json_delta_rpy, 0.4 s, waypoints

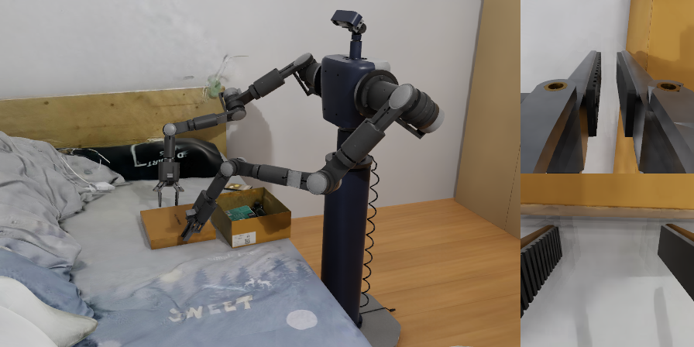R 678 -358 38, 13 30 -94, 99 3 15, 65. L 672 -9 58, 42 -31 -85, 11 -91 39, 11. Camera 982 1679 926, -32 -88 -34, -94 34 0

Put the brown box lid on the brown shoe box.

{"right": {"position": {"x": 0.5, "y": 12.0, "z": -8.6}, "rotation": {"roll": -0.1, "pitch": -0.2, "yaw": -0.4}, "grip": 0.88}, "left": {"position": {"x": -2.0, "y": -25.5, "z": -26.3}, "rotation": {"roll": 0.0, "pitch": -0.9, "yaw": 0.1}, "grip": 0.14}}
